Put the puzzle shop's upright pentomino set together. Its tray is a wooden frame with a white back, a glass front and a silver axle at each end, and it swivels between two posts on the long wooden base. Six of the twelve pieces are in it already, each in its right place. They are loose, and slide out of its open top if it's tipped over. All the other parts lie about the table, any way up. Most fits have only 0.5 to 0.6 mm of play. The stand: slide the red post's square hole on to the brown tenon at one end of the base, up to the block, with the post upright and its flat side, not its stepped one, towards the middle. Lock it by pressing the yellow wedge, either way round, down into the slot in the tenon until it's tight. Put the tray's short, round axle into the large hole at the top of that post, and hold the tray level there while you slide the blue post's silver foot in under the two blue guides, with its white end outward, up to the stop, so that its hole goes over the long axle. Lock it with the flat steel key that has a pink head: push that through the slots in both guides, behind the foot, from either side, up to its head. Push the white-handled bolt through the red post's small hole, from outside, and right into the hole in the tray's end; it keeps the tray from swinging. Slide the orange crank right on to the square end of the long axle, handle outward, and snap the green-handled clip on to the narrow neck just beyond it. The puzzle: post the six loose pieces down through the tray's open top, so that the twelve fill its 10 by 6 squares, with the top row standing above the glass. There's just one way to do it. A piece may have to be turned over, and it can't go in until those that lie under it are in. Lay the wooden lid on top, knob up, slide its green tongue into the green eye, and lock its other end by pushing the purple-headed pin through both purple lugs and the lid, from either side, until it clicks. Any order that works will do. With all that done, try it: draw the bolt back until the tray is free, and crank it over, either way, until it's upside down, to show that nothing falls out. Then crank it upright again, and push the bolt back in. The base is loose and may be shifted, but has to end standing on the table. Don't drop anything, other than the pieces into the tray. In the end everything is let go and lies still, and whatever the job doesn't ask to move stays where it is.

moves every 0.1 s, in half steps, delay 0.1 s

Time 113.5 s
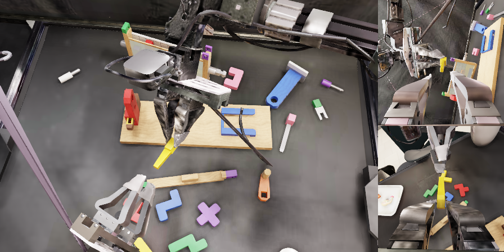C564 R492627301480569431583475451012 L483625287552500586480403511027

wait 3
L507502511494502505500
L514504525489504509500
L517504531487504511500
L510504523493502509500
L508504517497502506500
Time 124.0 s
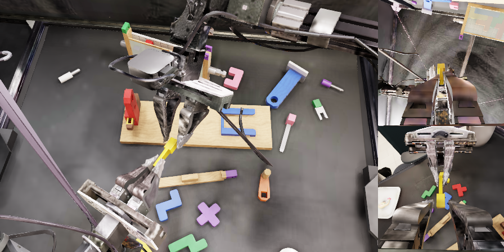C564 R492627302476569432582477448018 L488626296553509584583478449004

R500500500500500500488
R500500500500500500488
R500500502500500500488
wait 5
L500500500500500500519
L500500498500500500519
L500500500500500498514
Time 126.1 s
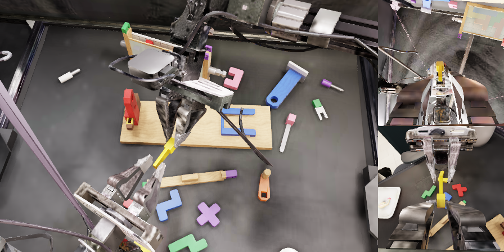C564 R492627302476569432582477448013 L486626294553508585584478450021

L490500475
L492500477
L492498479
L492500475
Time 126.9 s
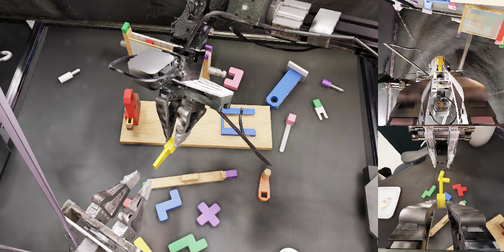C564 R492627302476569432582477448013 L482625287553508584583477450021

L499504486
L501504490
L503504492
L503504492
L503504492
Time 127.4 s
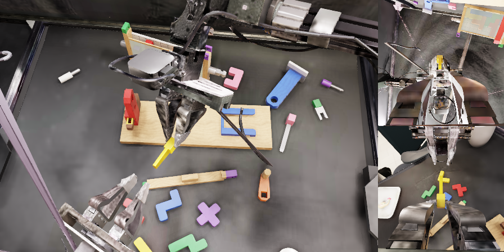C564 R492627302476569432582477448013 L481625286553508584583477450021

L503504494
L502502496
hold
hold
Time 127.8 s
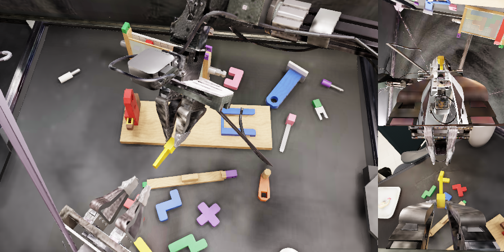C564 R492627302476569432582477448013 L482625286553508584583477450021

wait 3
R495506506514494499490 L485494509484498499500
R489510511530486499490 L470486519467494495500
R485516513540482499490 L452474526457494492500
R481526512544480496490 L444472531455492490500
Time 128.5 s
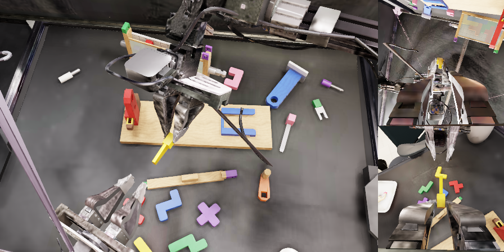C564 R491627304478576439584483449013 L479624287552517584584471454021

R479528518546482494490 L441474533455492490500
R480530520546482494490 L439474535453492492500
R478528524546484494490 L439476535453492492500
R476528524546484494490 L439476537453492490500
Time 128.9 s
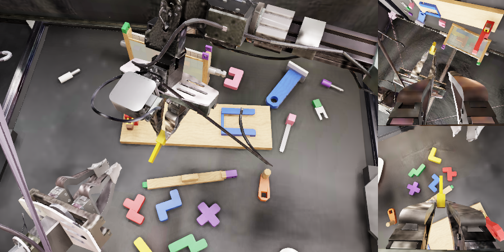C564 R487630307486590459589494456013 L470619292550537579584456468021

R474528526545486492490 L437478538455492490500
R474528526545486492490 L437478540455490492500
R476526526547486492490 L439480541453488492500
R474528528547486492490 L441480541453488492500
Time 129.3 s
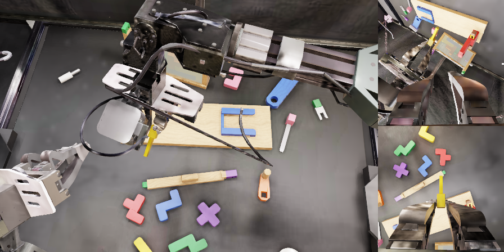C564 R483634311492598484593502463013 L459613297549554568582444485021

R475528530547488490490 L441482539455490492500
R472524529547488490490 L441484537455490494500
R475524530549488490490 L443484535455490494500
R473522531549488492490 L445486535455490494500
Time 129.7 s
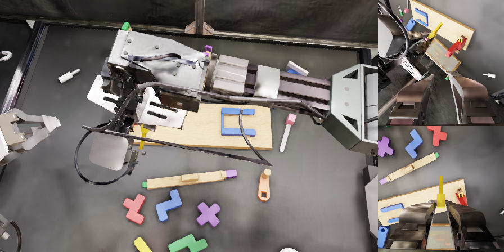C564 R479637316497599510596506472013 L449608303550569553579438506021

R472522529549490490490 L448488529455492494500
R473520531549490490490 L452492528455492496500
R473518531549490490490 L471500517472494498500
R475518530549490490490 L491508507488496501500
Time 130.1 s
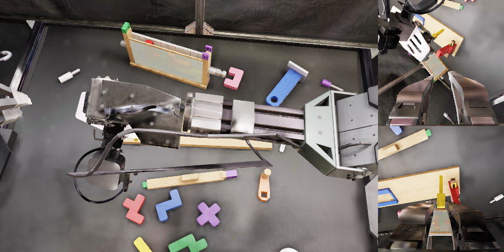C564 R474641320501593537598507480013 L440604309551578536575439526021

R474518528549492490490 L500514496
R474514528551492491490 L502514496
R474508526551490491490 L502514498
R476508526551490489490 L504514496
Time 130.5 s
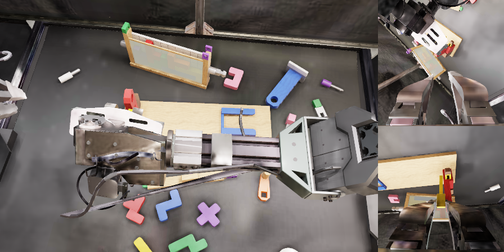C564 R470644325504579561599505487013 L439603309551579534574439529021

R483502518536494495490 L504512498
R489506513524496496490 L502508498
R493506511518498496490 L502504500
R493512511516498495490
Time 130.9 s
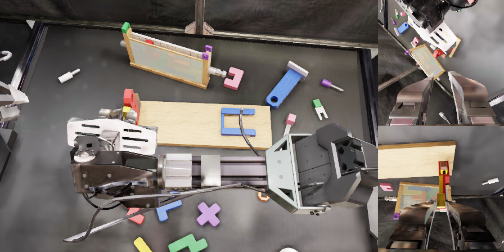C564 R468646327504567574600503491013 L439605309551579534575440529021

R493512507516498495490
R492508505516496497490
R494510505516496495490
R494508505514496497490
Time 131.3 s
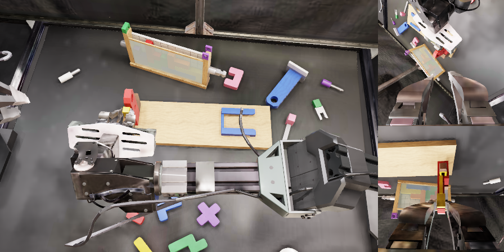C564 R467648328506562578600501492013 L439605309550579534575440529021

R496508502510498497490
R496500502508498499490
R498498502506498497490
R498496500
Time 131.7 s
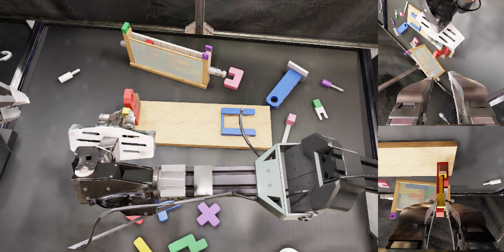C564 R467650329506560580600500493013 L439605309550579534575440529021

R498494500
R496496500
R498496500
hold
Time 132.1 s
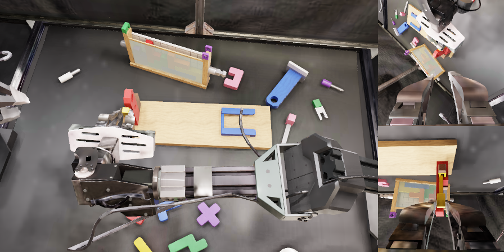C564 R467650329506559580600500493013 L439605309550579534575440529021

hold
hold
hold
hold
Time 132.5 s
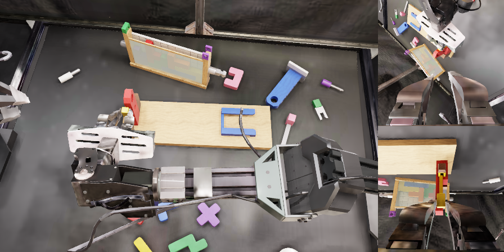C564 R466649329505558581600500494013 L439605309550579534575440529021

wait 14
R498502500
R498504502500498502490
hold
R498496504
R498496502
R500496504
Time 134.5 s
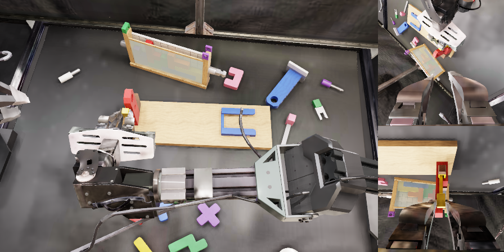C564 R466650329505558582600499495013 L439605309550579534575440529021

hold
R500494504
R500496504
hold
R500496502
hold
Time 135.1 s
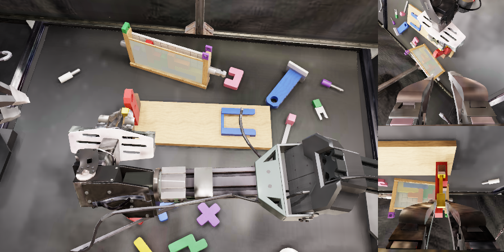C564 R466650329504558581600500494013 L439605309550579534575440529021

hold
R500500502
R500504500
R502508502
R502512500
R500514502
R500516504
R502522504
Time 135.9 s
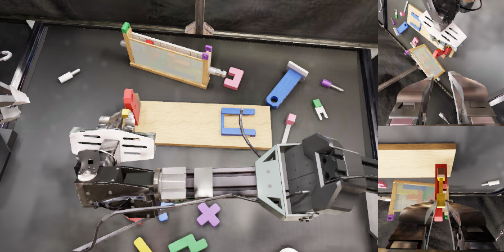C564 R466652329504559581600501495013 L439605309550579534575440529021

R502532502
R500532502
R500534502
R502542502500498496490
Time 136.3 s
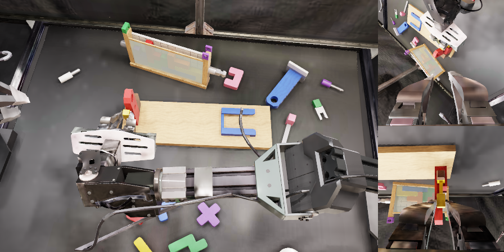C564 R466653330504559581600502494013 L439605309550579534575440529021

R504548500499498494490
R504546500497498492490
R506546499497500492490
R508546499497500492490
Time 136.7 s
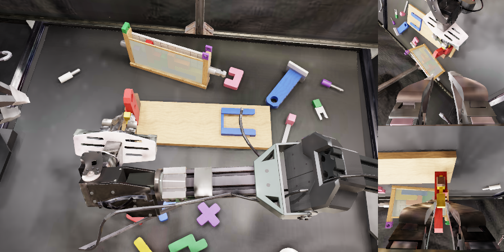C564 R466657330503559580600501495013 L439605309550579534575440529021

R508544499497502492490
R508544497497502492490
R510550501497502490490
R510552499495500490490
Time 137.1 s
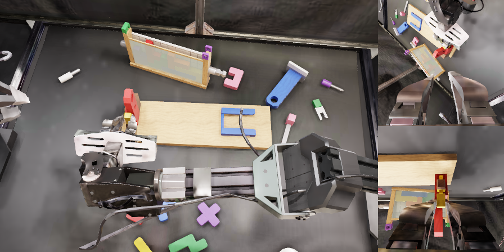C564 R466658330504559580600501494013 L439605309550579534575440529021

R510558497495500490490
R510556497495500490490
R512556497495500490490
R510554497495500490490
R510554499495500490490
R512556497495500490490
R512556497495500490490
R512556499495500490490
R510554499495502490490
R506526499498500496514
R500502500500500500512
R502502500500500500509
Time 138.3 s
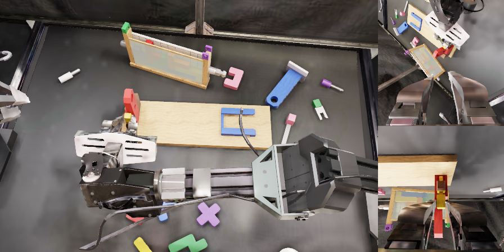C564 R466659330504560580600501495023 L439605309550579534575440529021

R500494500
R498480482
R499460462
R495440448
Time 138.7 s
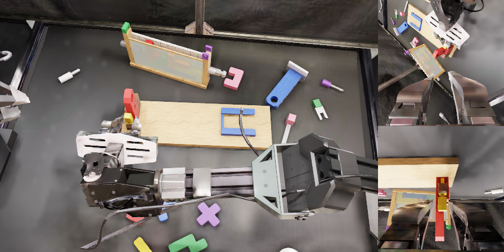C564 R467658329506560580600500493024 L439605309550579534575440529021

R490430437
R492448453
R494468474
R495486492
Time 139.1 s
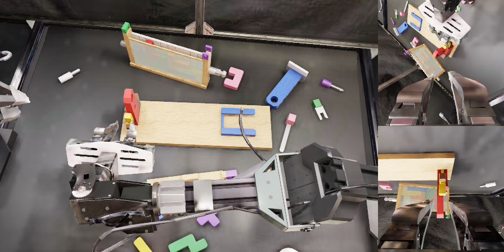C564 R466650322505560580600500494024 L439605309550579534575440529021

R496490498
R496494496
R498496496
hold
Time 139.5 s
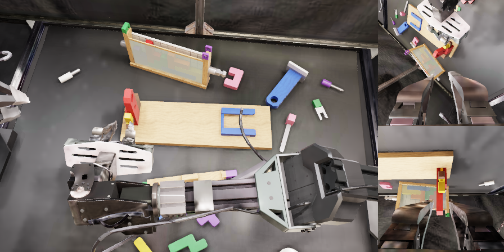C564 R466649322504560580600501494024 L439605309550579534575440529021

R498498496
hold
hold
R500506496
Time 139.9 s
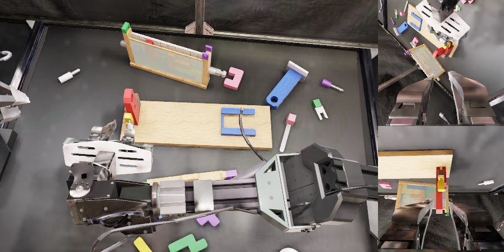C564 R466648322504560580600501494024 L439605309550579534575440529021

R500504498
hold
R500504498
R502506500
R500506498
R502504498
hold
R500504500
R502504502
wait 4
R529504512497500494533
R556506523497502488533
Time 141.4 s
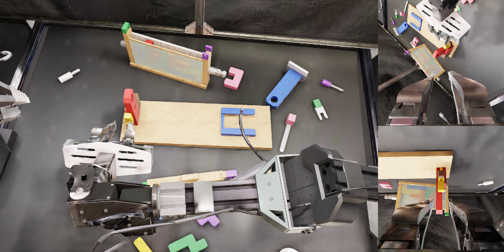C564 R467650321505560580600500494030 L439605309550579534575440529021

R573498534495502484521
R553488532495504492500
R557492533495506494500
R565496536495508494500
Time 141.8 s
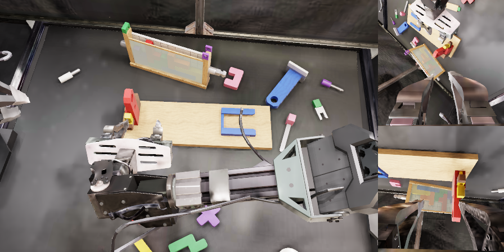C564 R476652324510561579599492494056 L439605309550579534575440529021

R575496536494506495500
R555494529494506499500
R557494531494508501500
R567500532494508499500
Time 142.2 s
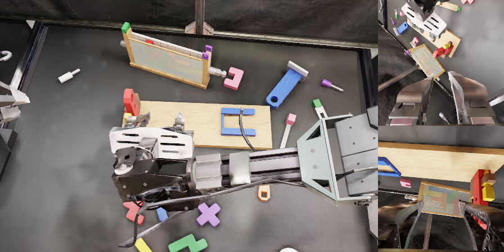C564 R488653330515563576599488491056 L439605309550579534575440529021

R577502535492510499500
R557500527494508501500
R559500531494510503500
R569504532494512503500
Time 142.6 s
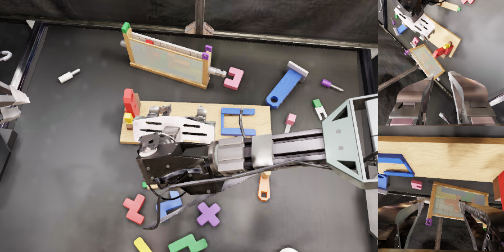C564 R499653334518565574598487487056 L439605309550579534575440529021

R579506535492514503500
R559502527494512503500
R559504529494512503500
R567506530494514505500
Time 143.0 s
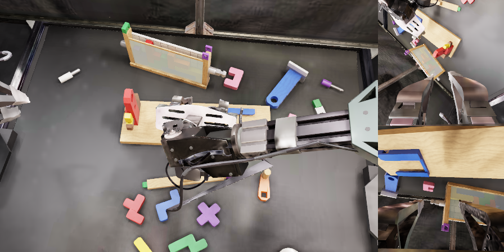C564 R508654338522567571598488482056 L439605309550579534575440529021

R579510533492518505500
R563508529494514503500
R563508529494516505500
R569510528495518506500
